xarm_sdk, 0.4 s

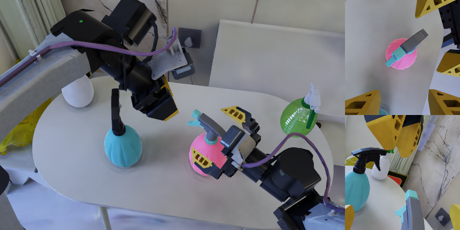R 246 -79 203, 61 79 3, 72 -57 39, 92. L 285 7 244, -1 -62 -78, -93 -28 24, 43. Camera -107 -22 819, 53 3 -85, 6 -100 0
right.set_servo_cartesian([246.1, -78.7, 202.9, 85.9, -66.7, 146.4])
right.set_gripper_position(837)
left.set_servo_cartesian([285.0, 7.3, 244.3, 163.0, -35.2, -63.2])
left.set_gripper_position(397)

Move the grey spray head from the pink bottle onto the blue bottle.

right.set_servo_cartesian([242.3, -127.3, 158.2, 91.8, -73.7, 159.4])
right.set_gripper_position(850)
left.set_servo_cartesian([290.9, -39.0, 247.1, 176.6, -51.7, -101.5])
left.set_gripper_position(407)
